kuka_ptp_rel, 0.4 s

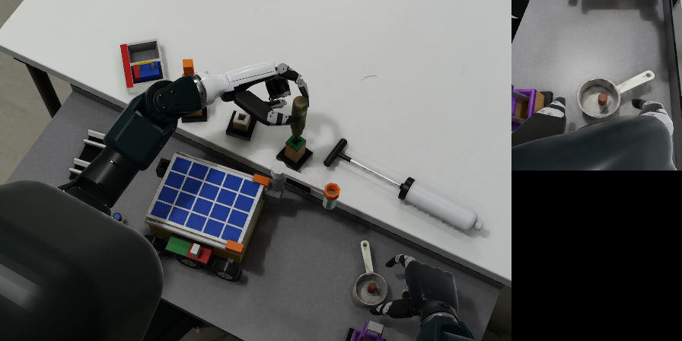R joints -26 -39 23 16 -23 -10 28, 445 -229 -6, -10 67 -74, 99 15 0, 73, tips -23 83 171, -24 175 187, -35 84 132, -58 91 125, -76 101 110. L joints -51 7 3 37 22 1 -34, 593 11 163, 1 -100 -7, 100 1 2, 23, tips 35 83 176, 43 145 193, 45 88 133, 67 94 123, 84 103 107. Camera 14 -225 1214, 38 21 -90, 49 -87 0

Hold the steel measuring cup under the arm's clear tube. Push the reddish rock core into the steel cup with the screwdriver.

R: PTP_REL {A1 -1.83, A2 4.87, A3 6.04, A4 -16.52, A5 -9.82, A6 10.63, A7 4.22}
R: GRIP(78.7)
L: PTP_REL {A1 0.20, A2 -0.04, A3 -0.14, A4 1.80, A5 -0.05, A6 -1.91, A7 0.87}
L: GRIP(0.0)
